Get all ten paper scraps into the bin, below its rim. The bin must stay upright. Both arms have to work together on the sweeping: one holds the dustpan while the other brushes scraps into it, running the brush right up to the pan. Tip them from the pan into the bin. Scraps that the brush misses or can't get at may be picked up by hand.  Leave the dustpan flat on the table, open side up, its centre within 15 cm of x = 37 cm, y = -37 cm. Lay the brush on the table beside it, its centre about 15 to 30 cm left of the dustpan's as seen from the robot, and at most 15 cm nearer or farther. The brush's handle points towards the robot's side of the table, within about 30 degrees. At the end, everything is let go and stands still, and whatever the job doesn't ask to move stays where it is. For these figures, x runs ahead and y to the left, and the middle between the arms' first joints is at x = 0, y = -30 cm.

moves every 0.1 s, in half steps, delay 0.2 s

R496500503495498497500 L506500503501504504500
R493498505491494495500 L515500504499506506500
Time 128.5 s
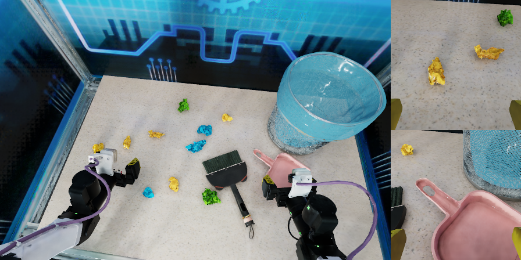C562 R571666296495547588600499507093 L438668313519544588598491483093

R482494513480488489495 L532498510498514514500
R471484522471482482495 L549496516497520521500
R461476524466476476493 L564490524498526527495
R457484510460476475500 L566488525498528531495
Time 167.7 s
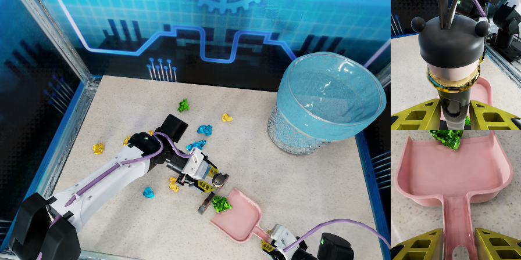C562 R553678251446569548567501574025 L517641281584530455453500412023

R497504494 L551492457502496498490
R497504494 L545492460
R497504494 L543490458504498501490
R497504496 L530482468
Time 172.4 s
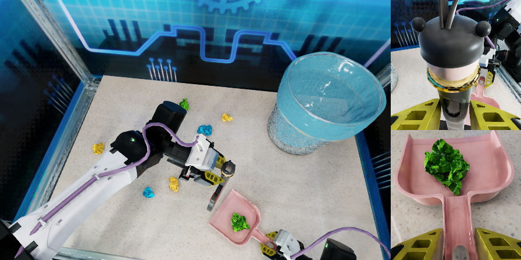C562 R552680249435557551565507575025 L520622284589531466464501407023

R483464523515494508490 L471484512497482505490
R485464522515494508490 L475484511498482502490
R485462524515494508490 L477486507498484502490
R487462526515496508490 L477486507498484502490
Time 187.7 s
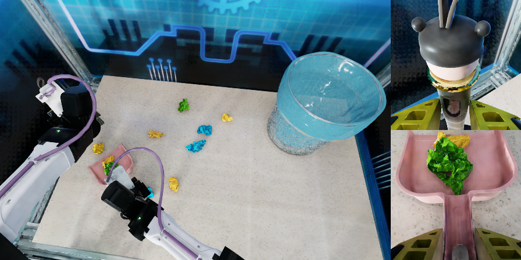C562 R440679291453571552576503565024 L398629340426535558562501578023

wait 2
R500496502500500500490 L500514500
R501496504498500498490 L500524500
R501496506 L502548500
R503496504495498497490 L502560502
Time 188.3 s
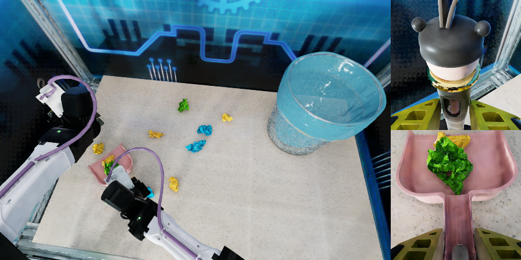C562 R440679291453571552576504565024 L398630339426535557562502579023

R506498499495498497490 L507560491495500497490
R505500495495496497490 L514552484493500495490
R503502494495496497490 L528532470490500487490
R503502492495496497490 L540534452481500482490
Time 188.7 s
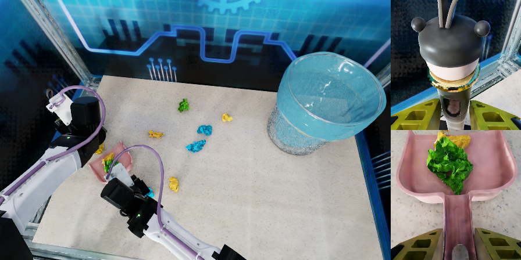C562 R440678293453571552577504564024 L398640338425537555561505579023

R501500492 L554530440475504481490
R499500494 L566526435471508478490
R499500494 L564514439473508481490
R501500496 L561504443478510485490
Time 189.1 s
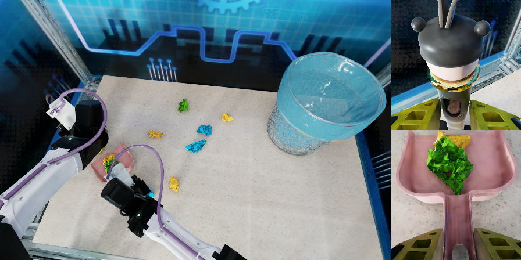C562 R441678293454572552577503564024 L399640334424538553557501582023

R499502496 L559502444480510489490
R499502496 L557500444483510490490
R499502496 L544496454487510492490
R499502496 L531492463489508493490
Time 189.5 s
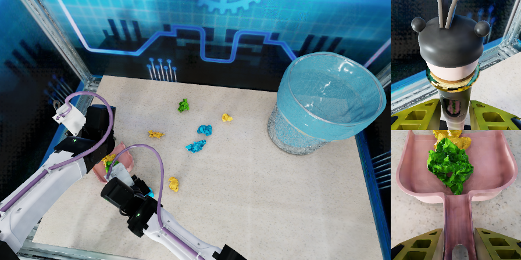C562 R441678293454572551577504564024 L408641328427545551559503581023

R499502496 L517472474489506493490
R499502496 L511456480489506495490
L510444485489506495490
L509444489493508495490
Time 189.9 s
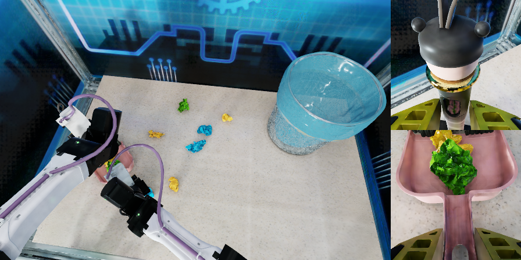C562 R441678293454572551577503564024 L411640325428547551559503580023

L509450489493508495490
L507454489495506495490
L507450491495506495490
L507450491497506494490
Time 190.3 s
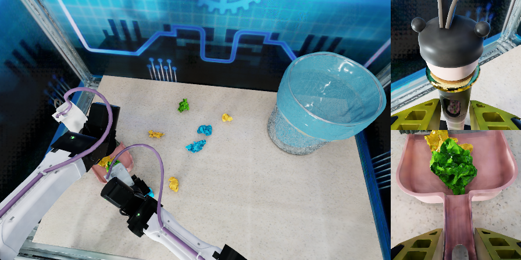C562 R441678293454572551576503564024 L411636325428548550560506580023

L505454491497506494490
L503458490497506496490
L503456492497506496490
L503460492497506496490
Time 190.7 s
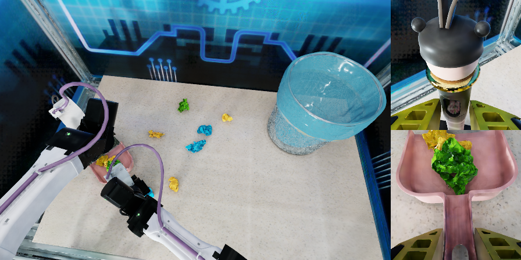C562 R441678293454572551576504565024 L411633326429549550560506580023

L501462492497506496490
L501468490497506496490
L501470490497506496490
L503470490497506496490
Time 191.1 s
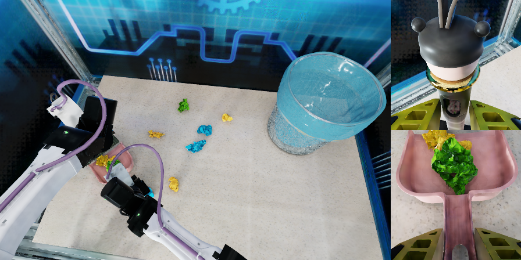C562 R440678293453572551576504565024 L411631326429549550560506579023

L503470490497506496490
L503470490
L501476492
L501488496
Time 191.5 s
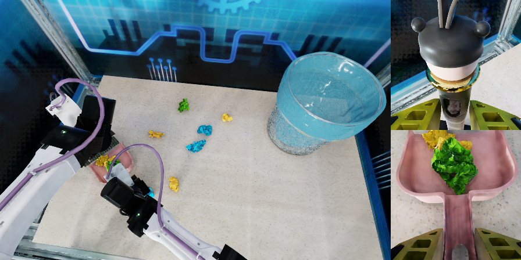C562 R440678292453572551576504565024 L411630325430550551562506578023

hold
L500506500
L500506502
L500504502
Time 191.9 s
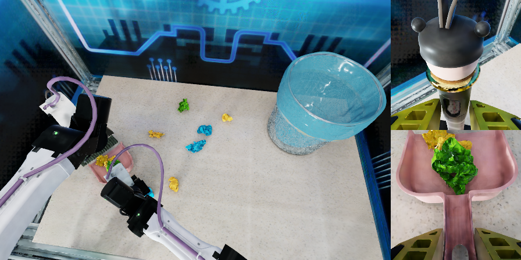C562 R440678292453573551576504565024 L411627324431551552563506578023

L500504502
L500504502
L500504502
L500504502
L500504502
L500504502
R502502500505500503490 L495496507
R504504497509500509490 L490488514
R506502499519498518490 L481470523
R506496501526498525490 L478456531500504500490
R504478514526488527490 L491450521498514500490
